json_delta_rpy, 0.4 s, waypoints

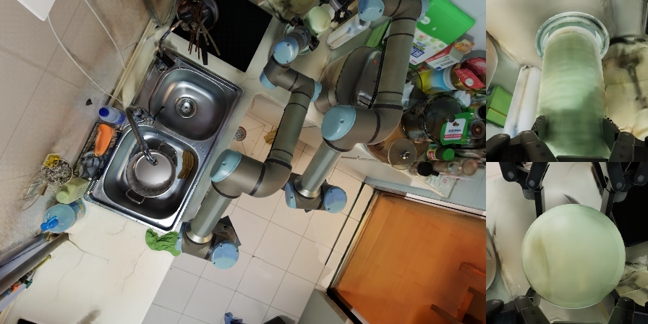R 727 -496 429, -6 16 -98, 94 34 0, 71. L 698 -416 429, 26 -72 -65, 94 34 0, 68. Camera 478 213 1555, -14 -15 -98, -39 -90 19

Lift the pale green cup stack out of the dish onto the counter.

{"right": {"position": {"x": -0.7, "y": 1.4, "z": 0.0}, "rotation": {"roll": 0.3, "pitch": 0.3, "yaw": 0.0}, "grip": 0.78}, "left": {"position": {"x": -0.1, "y": 0.0, "z": 4.3}, "rotation": {"roll": -0.3, "pitch": -0.2, "yaw": 0.0}}}
